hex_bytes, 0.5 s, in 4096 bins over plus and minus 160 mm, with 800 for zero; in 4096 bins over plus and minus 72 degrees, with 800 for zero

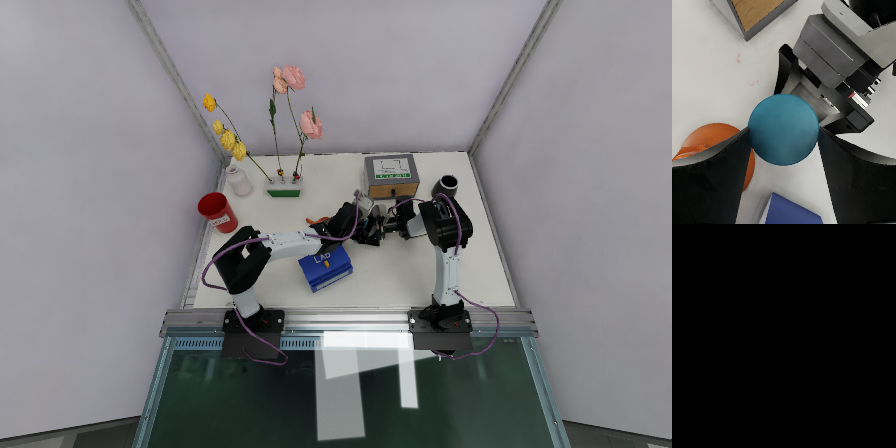R 63 941 492, -99 10 -10, 10 -1 -100, 63. L 56 852 483, 49 54 68, 81 1 -59, 67. Camera 962, -3 87 50, 100 3 0

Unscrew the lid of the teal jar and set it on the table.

83080C8088008008110007472A55E6A2781C6C25AC
